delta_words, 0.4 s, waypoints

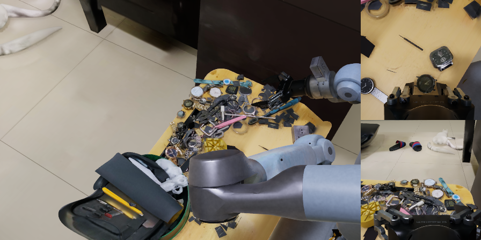R 235 1017 789, -76 57 31, 40 4 91, 103. L 310 1133 560, 0 96 29, 100 0 -1, 46. Camera 1149, 0 83 56, 100 0 0

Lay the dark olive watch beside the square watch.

L right 1 tipaway 0 open 11
